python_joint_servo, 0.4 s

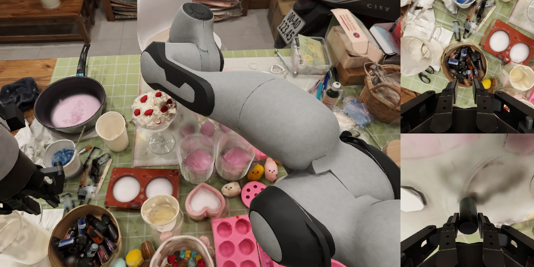R joints 22 74 2 -39 16 126 81, 771 71 57, 12 33 -94, -93 37 1, 28. L joints 5 -31 -13 -154 -8 123 -68, 363 256 262, 0 0 -100, 36 -93 0, 24. Camera 186 0 721, 54 -4 -84, -7 -100 0
right.servo_j([0.378, 1.297, 0.039, -0.675, 0.276, 2.200, 1.416])
right.gripper.move(0.028)
left.servo_j([0.090, -0.538, -0.223, -2.684, -0.134, 2.154, -1.182])
left.gripper.move(0.024)

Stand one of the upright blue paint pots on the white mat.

right.servo_j([0.384, 1.301, 0.034, -0.668, 0.268, 2.196, 1.421])
right.gripper.move(0.048)
